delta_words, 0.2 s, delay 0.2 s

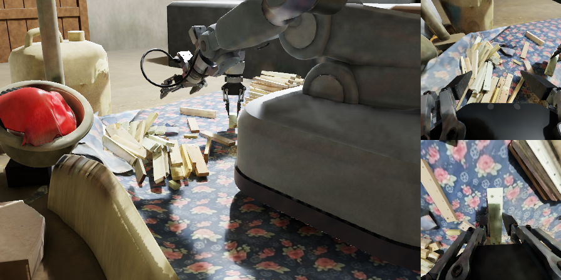R 88 454 1540, 0 100 -6, 100 0 -4, 30. L -103 304 1236, -44 62 65, 82 0 57, 100. Camera 515, 0 34 94, 100 0 0

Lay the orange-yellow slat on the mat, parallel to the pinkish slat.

R left 13 up 36 away 83 cw 10 close 30 L right 59 down 55 away 42 tipnear 16 cw 17 tipright 4 close 38
